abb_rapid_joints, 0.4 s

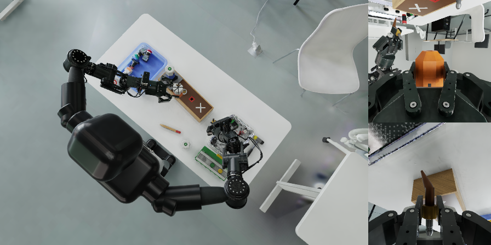R joints 80 -44 -21 79 -102 14 25, 412 -193 124, 27 49 -83, -88 48 1, 22. L joints -63 43 12 -102 105 25 5, 396 53 219, 57 -79 -24, 81 58 0, 49. Camera 143 -203 1316, 14 11 -98, 65 -76 0
T_ROB_R: MoveAbsJ [80.1,-44.5,-20.7,79.0,-102.4,13.8,25.0], vmax, fine, tool0;
T_ROB_R: g_MoveTo 21.9;
T_ROB_L: MoveAbsJ [-62.6,42.9,11.9,-101.8,104.7,25.1,5.4], vmax, fine, tool0;
T_ROB_L: g_MoveTo 49.3;

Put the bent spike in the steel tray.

T_ROB_R: MoveAbsJ [80.8,-46.6,-24.2,77.8,-106.0,16.4,27.9], vmax, fine, tool0;
T_ROB_R: g_MoveTo 0.0;
T_ROB_L: g_MoveTo 5.7;
